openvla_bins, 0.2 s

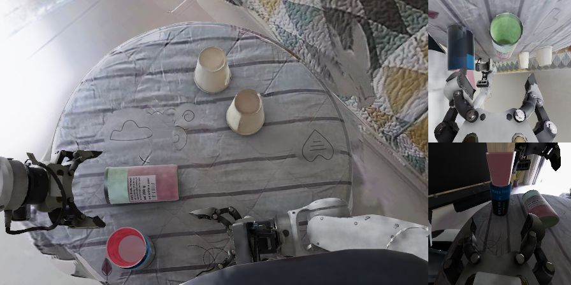R -37 180 940, -99 11 1, -11 -97 23, 102. L -193 79 906, 68 11 72, -5 -98 19, 111. Camera 1028, 0 -24 -97

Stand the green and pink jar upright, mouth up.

141 127 127 128 128 128 219 129 127 131 129 125 128 237
